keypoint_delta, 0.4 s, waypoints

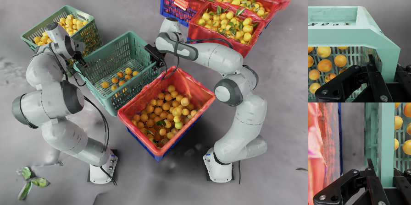R 5 873 723, -28 94 -19, -68 -5 73, 17. L -473 858 738, 7 99 14, -67 -6 74, 17. Camera 1163, 0 89 46, 100 0 0

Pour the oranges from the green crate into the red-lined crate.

R510467497473499534496496509 L514436491499496509476498533
